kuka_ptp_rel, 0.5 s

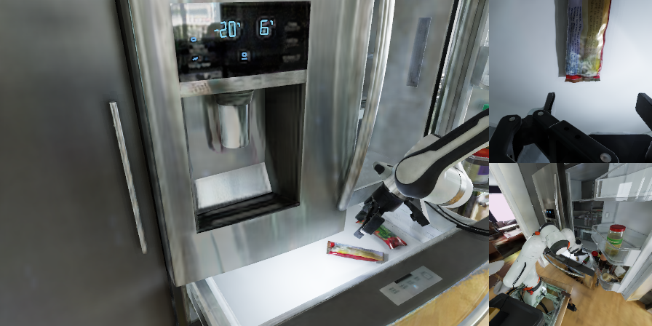R joints 110 -44 -136 -124 -5 173 -60, 595 -212 -88, 45 23 -86, -44 90 1, 87. Camera 258 554 501, 66 -62 -43, -69 -72 -3

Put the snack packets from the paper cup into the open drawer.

PTP_REL {A1 -19.51, A2 -2.96, A3 16.02, A4 -9.64, A5 -0.44, A6 8.52, A7 -3.15}
GRIP(87.7)
